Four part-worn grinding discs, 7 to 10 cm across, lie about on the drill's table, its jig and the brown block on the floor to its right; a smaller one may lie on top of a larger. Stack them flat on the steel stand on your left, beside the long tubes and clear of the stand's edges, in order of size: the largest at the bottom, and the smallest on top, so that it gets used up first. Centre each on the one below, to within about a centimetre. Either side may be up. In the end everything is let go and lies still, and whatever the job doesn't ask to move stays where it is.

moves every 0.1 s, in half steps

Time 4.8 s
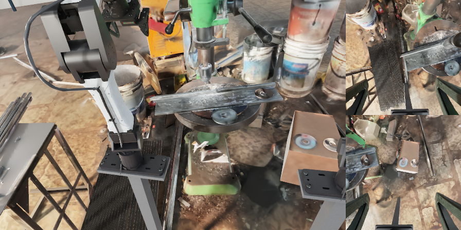C538 R618562399512587547598498479098 L460563435512588546597499478098

R506528512493500502500
R513554523486502505500
R518578532481502508500
R513560523485502506500
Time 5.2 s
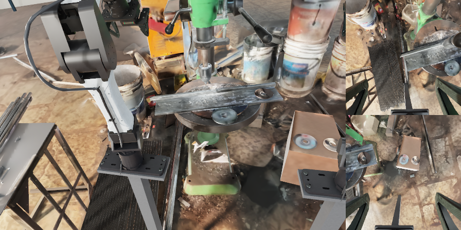C538 R619570403509591541598500479098 L460563435512588546597499478098

R511558521486502505500
R514560524488504503500
R516578528483504505500
R511564519485504506500
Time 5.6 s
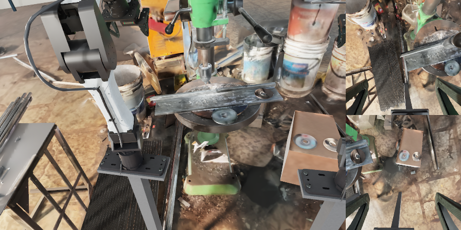C538 R621580407507594534598501478098 L460563435512588546597499478098

R509562517486504505500
R510564523488504503500
R513580525483504505500
R508564516485502503500
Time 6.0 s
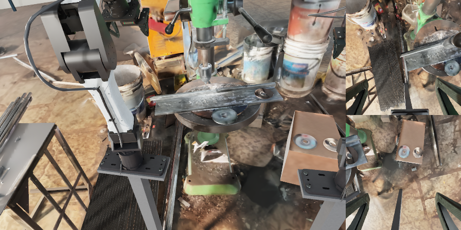C538 R623591410504596527597502477098 L460563435512588546597499478098

R508564516488502503500
R508566522489502501500
R510582526485504503500
R506566515488502503500
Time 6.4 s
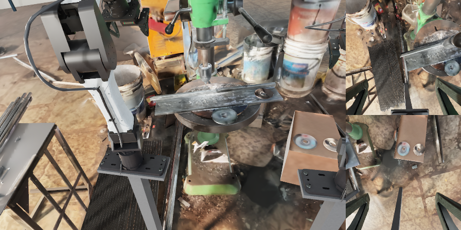C538 R625602414503598521597503476098 L460563435512588546597499478098

R505564514488504503500
R506566518490502503500
R510584523488504503500
R504568511488502503500
